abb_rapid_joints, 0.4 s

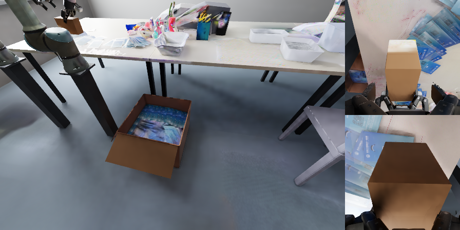R joints 92 -91 120 -119 -55 -91, 421 -3 184, -4 57 -82, -100 -6 0, 75. L joints 63 -100 119 -129 -120 55, 416 92 269, 3 -57 -82, 100 6 -1, 88. Camera -739 -1131 450, 68 15 -72, 20 -98 -2
T_ROB_R: MoveAbsJ [91.7,-91.4,120.2,-118.6,-54.8,-90.9], vmax, fine, tool0;
T_ROB_R: g_MoveTo 75.4;
T_ROB_L: MoveAbsJ [63.3,-99.6,119.5,-129.3,-120.4,55.3], vmax, fine, tool0;
T_ROB_L: g_MoveTo 87.6;

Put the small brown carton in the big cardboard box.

T_ROB_R: g_MoveTo 35.3;
T_ROB_L: MoveAbsJ [63.5,-99.9,119.0,-128.5,-120.6,55.6], vmax, fine, tool0;
T_ROB_L: g_MoveTo 87.3;
